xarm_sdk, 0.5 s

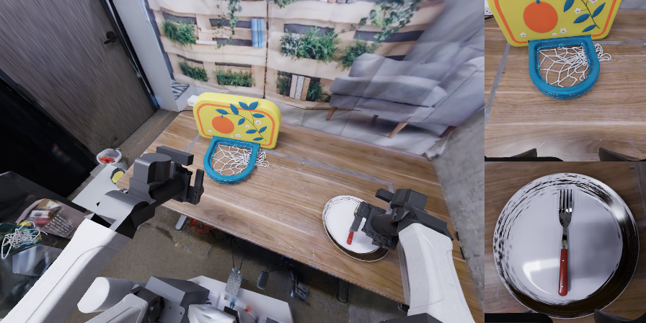R 432 -345 101, 30 -6 -95, -22 -98 0, 74. L 340 246 240, 76 -2 -65, 0 -100 2, 74. Camera 150 1 750, 55 20 -81, 34 -94 0
right.set_servo_cartesian([431.7, -344.7, 101.4, -179.7, -18.0, -12.7])
right.set_gripper_position(850)
left.set_servo_cartesian([339.6, 246.1, 239.7, 178.2, -49.2, 1.1])
left.set_gripper_position(848)

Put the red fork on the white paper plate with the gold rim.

right.set_servo_cartesian([433.9, -345.2, 110.1, -179.7, -19.1, -12.7])
left.set_servo_cartesian([339.6, 246.1, 239.6, 178.2, -49.1, 1.1])
